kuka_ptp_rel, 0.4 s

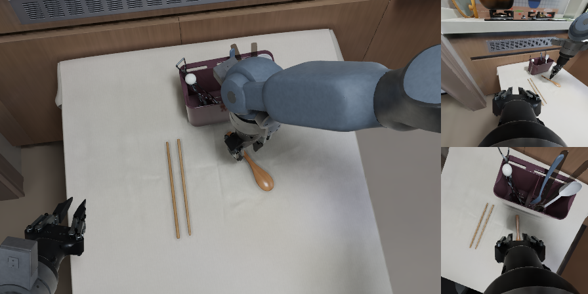R joints 10 84 -96 51 131 -41 25, 493 -47 42, -1 0 -100, 41 -91 0, 34. L joints 21 -16 70 -111 -69 -13 -28, 399 264 175, 73 -23 -65, -30 -95 0, 22. Camera 106 60 1154, 34 -5 -94, -14 -99 0

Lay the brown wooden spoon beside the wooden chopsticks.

R: PTP_REL {A1 -0.10, A2 1.99, A3 -3.70, A4 -2.82, A5 -1.90, A6 0.10, A7 -5.37}
R: GRIP(34.0)
L: GRIP(22.3)
